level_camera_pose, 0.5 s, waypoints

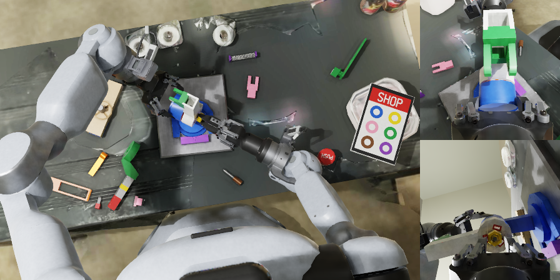R -22 1380 280, -89 1 45, -11 97 -22, 32. L -82 1378 314, 51 82 -26, -45 0 -89, 64. Camera 1500, 0 99 16, 100 0 0
R494845320411501545489597478032 L479845329551582474455500411064

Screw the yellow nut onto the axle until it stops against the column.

R495845321411501546517593531032 L479844328551582474455500411022
